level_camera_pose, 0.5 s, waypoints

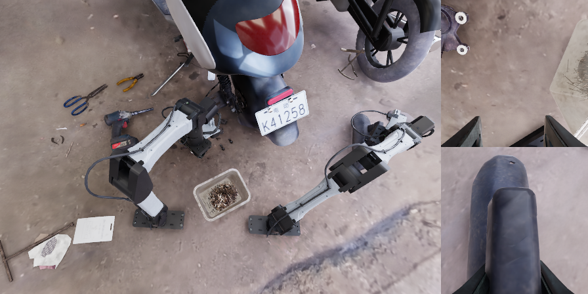R 651 823 479, 18 77 61, 92 8 -38, 30. L -94 770 374, -2 100 -4, 71 -1 -71, 48. Camera 951, -1 89 45, 100 1 0
R663706370518577561592508462030 L477693343498600496571499429048

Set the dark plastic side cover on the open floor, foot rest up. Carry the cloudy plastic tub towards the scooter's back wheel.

R679716377537572558584500446000 L449701363491599493586505449059
